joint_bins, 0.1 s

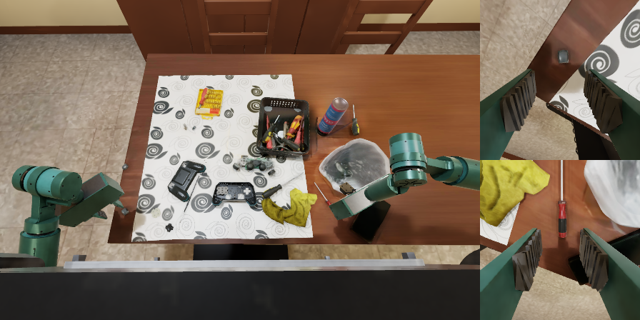R joints -74 51 32 -128 32 98 55, 218 -319 94, 5 1 -100, 45 -89 1, 36. L joints 92 104 -87 -120 14 117 -49, 210 401 94, 0 -1 -100, 61 -79 1, 46. Torso joints 37. Base. Head 0 66. Camera 64 3 804, 40 0 -92, -1 -100 0

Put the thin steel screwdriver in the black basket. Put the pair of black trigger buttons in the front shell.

128 128 128 128 128 128 128 115 128 128 128 128 128 129 128 147 126 128 128 128 128 128
